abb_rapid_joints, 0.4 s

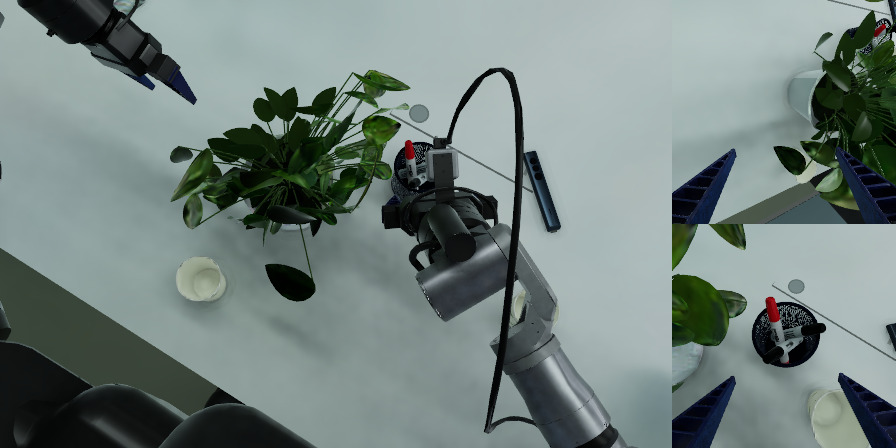R joints -61 -35 55 -92 -43 61 -60, 498 -4 141, 50 37 -79, 59 -80 0, 103. L joints -51 73 -26 -52 103 96 99, 407 402 241, 9 -47 -88, 0 -88 48, 103. Camera 199 -11 1032, 20 12 -97, 52 -86 0
T_ROB_R: MoveAbsJ [-60.6,-35.4,54.5,-92.1,-43.4,60.9,-60.2], vmax, fine, tool0;
T_ROB_R: g_MoveTo 103.0;
T_ROB_L: MoveAbsJ [-50.7,73.0,-26.0,-51.6,103.3,95.9,99.4], vmax, fine, tool0;
T_ROB_L: g_MoveTo 102.5;

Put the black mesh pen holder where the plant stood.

T_ROB_R: MoveAbsJ [-61.4,-31.8,55.4,-84.7,-43.3,57.4,-62.9], vmax, fine, tool0;
T_ROB_R: g_MoveTo 103.4;
T_ROB_L: MoveAbsJ [-50.7,73.0,-26.1,-51.5,103.2,95.9,99.5], vmax, fine, tool0;
T_ROB_L: g_MoveTo 103.1;
